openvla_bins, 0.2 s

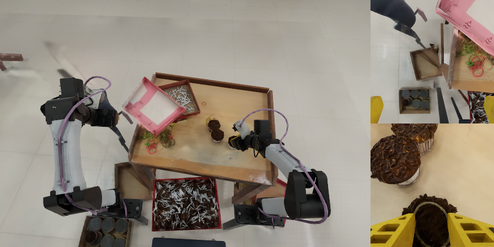R 250 75 987, -40 -5 92, 80 -51 32, 30. L -326 -20 773, 1 7 100, 100 5 -2, 94. Camera 957, 2 -51 -86

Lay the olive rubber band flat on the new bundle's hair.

128 128 127 129 127 128 73 128 128 128 128 128 128 255
